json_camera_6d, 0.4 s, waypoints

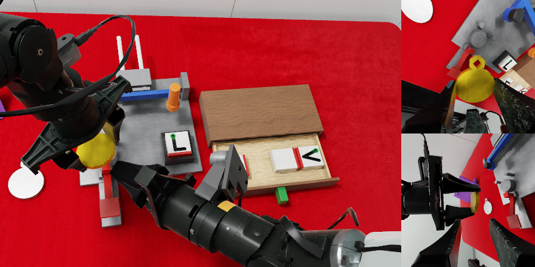R -93 60 560, -80 -35 48, 28 49 82, 44. L -150 21 598, 7 50 86, 67 -66 33, 55. Camera 690, 13 -48 -87
{"right": {"position": [-0.093, 0.060, 0.560], "rotation": [0.529, -0.797, 0.292, 0.282, 0.490, 0.825], "gripper": 0.044}, "left": {"position": [-0.150, 0.021, 0.598], "rotation": [-0.737, -0.558, 0.383, 0.673, -0.660, 0.333], "gripper": 0.055}}

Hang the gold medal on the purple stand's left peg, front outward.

{"right": {"position": [-0.100, 0.049, 0.557], "rotation": [0.566, -0.755, 0.332, 0.175, 0.504, 0.846], "gripper": 0.045}, "left": {"position": [-0.151, 0.019, 0.583], "rotation": [-0.809, -0.469, 0.355, 0.580, -0.736, 0.350], "gripper": 0.041}}
